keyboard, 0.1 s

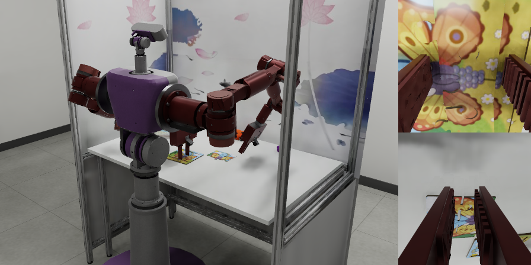R 213 789 1907, -44 89 10, -48 -14 -87, 12. L -77 822 1929, 0 100 1, -59 1 -80, 47. Camera 845, 0 34 94, 100 0 0

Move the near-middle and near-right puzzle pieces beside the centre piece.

R> x1
